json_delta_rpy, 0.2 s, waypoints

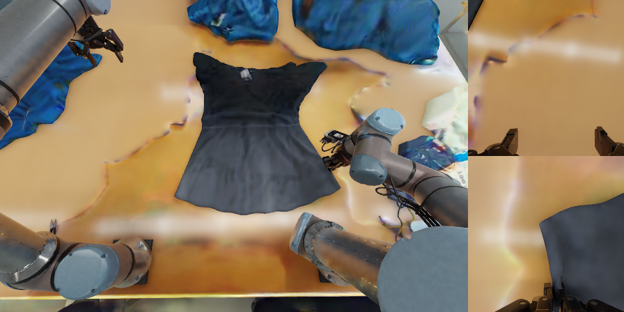R 326 -390 45, -4 -1 -100, -5 100 -1, 9. L 650 442 259, 0 0 -100, -17 99 0, 87. Camera 77 1 759, 39 -1 -92, -1 -100 0

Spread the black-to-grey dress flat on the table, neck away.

{"right": {"position": {"x": -0.9, "y": 0.0, "z": -6.2}, "rotation": {"roll": 0.2, "pitch": 0.2, "yaw": 0.1}, "grip": 0.00}, "left": {"rotation": {"roll": 0.0, "pitch": 0.1, "yaw": 0.1}}}
